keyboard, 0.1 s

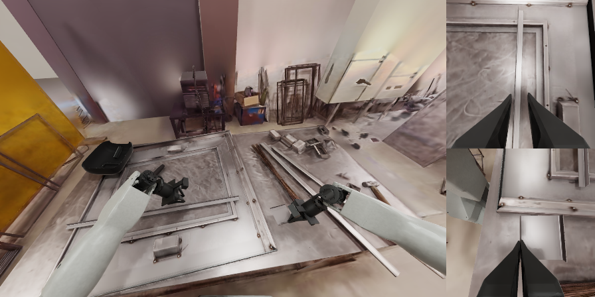R 288 655 242, -51 85 -13, -25 -1 97, 2. L -201 626 334, 49 87 11, 20 1 -98, 28. Base. Camera 750, -1 67 74, 100 1 0

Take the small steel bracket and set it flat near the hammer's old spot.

R> d12 f4 s6 x2 L> a5 f3 s3 l1
